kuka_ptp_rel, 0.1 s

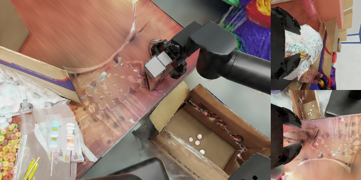R joints -60 -75 75 -115 12 21 69, 423 -336 57, 12 3 -99, 93 35 12, 66. L joints 25 28 73 -151 8 76 -86, 273 439 269, 75 -33 -58, -40 -92 0, 82. Camera 147 -47 863, 26 -19 -95, -35 -93 9

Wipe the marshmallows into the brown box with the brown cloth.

R: GRIP(65.6)
